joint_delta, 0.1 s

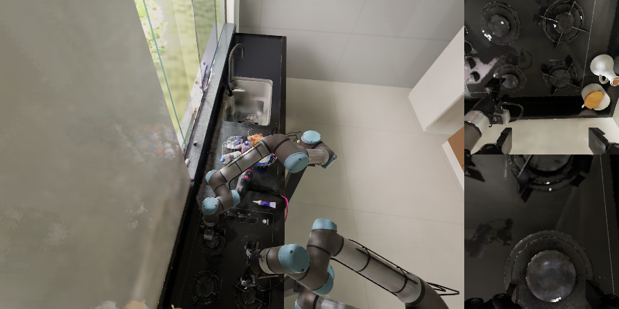R joints 130 -36 52 -113 -81 131, 544 282 328, 0 21 -98, 100 0 0, 80. L joints 72 -127 112 -104 -82 -15, 372 455 682, 49 -2 -87, 3 100 -1, 88. Camera 383 614 1640, 8 -57 -82, -99 -14 0

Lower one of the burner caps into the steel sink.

R501518508473500501508
